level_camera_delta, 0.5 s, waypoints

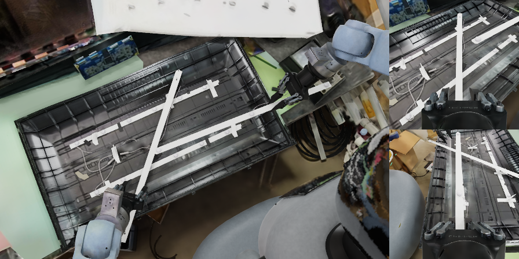R 218 1228 473, -58 76 -31, -39 7 92, 18. L -158 1265 259, 18 78 60, 97 -3 -26, 44. Camera 1350, 0 95 31, 100 0 0

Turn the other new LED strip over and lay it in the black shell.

R508507504508495497482 L498510496499502503501
